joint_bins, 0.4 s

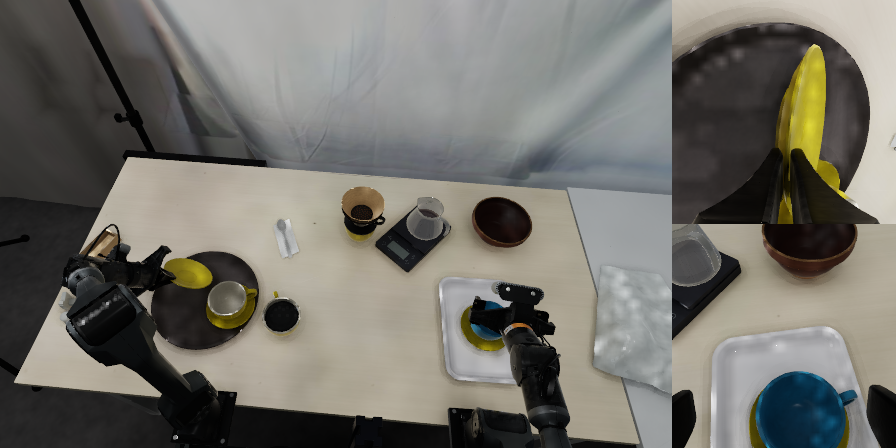R joints -3 46 -24 -5 27 7, 238 -330 191, 73 -8 -68, -11 -99 0, 99. L joints 50 101 -59 -39 62 24, 284 452 102, 39 -35 -85, 65 -55 52, 4. Camera -137 15 1023, 56 3 -83, 8 -100 2

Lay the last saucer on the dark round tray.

128 128 128 128 128 128 255 136 135 134 125 122 143 0
